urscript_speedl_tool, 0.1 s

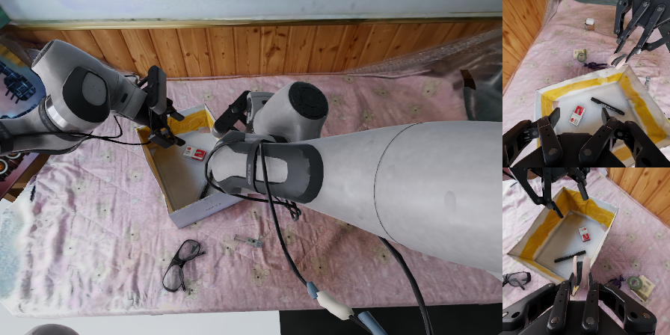R -33 666 394, -35 90 25, 58 0 81, 30. L -190 673 478, 57 82 8, 14 0 -99, 82. Camera 845, 0 88 48, 100 0 0

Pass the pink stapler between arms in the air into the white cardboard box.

speedl(in_tool([0.075, 0.025, 0.032, 0.28, 0.46, -0.50]), a=5) # right
rq_move(255) # right
speedl(in_tool([0.040, 0.015, -0.040, -0.40, 0.32, 0.56]), a=5) # left
rq_move(20) # left
